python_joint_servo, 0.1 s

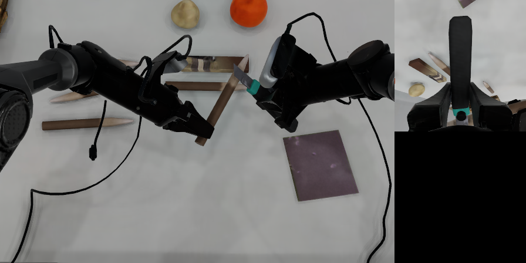R joints 8 117 -64 61 37 -101, 381 -88 119, 20 59 -78, -92 38 6, 26. L joints -17 125 -70 -66 64 61, 305 26 137, -21 -81 -55, 42 43 -80, 17. Camera -12 14 861, 40 3 -92, 3 -100 -1
right.servo_j([0.139, 2.046, -1.125, 1.071, 0.654, -1.764])
right.gripper.move(0.026)
left.servo_j([-0.290, 2.182, -1.226, -1.154, 1.118, 1.062])
left.gripper.move(0.017)

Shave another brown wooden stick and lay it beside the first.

right.servo_j([0.094, 2.111, -1.239, 0.976, 0.708, -1.695])
right.gripper.move(0.000)
left.servo_j([-0.292, 2.183, -1.229, -1.153, 1.122, 1.068])
left.gripper.move(0.000)
